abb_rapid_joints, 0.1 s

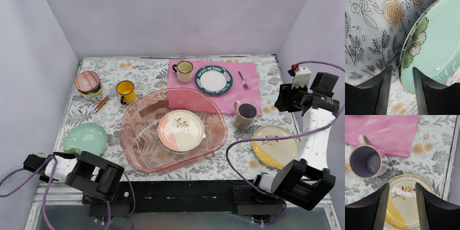R joints -27 72 69 -47 -26 -24, 305 -392 222, 73 12 -68, 14 -99 -1, 39. L joints 72 63 25 -32 27 -16, 136 450 29, 53 17 -83, 85 -15 51, 33. Camera -186 20 958, 51 2 -86, 0 -100 -2
T_ROB_R: MoveAbsJ [-27.0,71.9,69.2,-47.1,-26.1,-24.4], vmax, fine, tool0;
T_ROB_R: g_MoveTo 38.5;
T_ROB_L: MoveAbsJ [72.4,62.5,25.2,-32.0,27.2,-16.1], vmax, fine, tool0;
T_ROB_L: g_MoveTo 33.1;

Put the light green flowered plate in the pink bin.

T_ROB_R: MoveAbsJ [-28.9,81.9,76.0,-59.3,-29.0,-41.8], vmax, fine, tool0;
T_ROB_R: g_MoveTo 37.7;
T_ROB_L: MoveAbsJ [71.9,63.0,25.3,-31.1,25.6,-17.7], vmax, fine, tool0;
T_ROB_L: g_MoveTo 27.9;
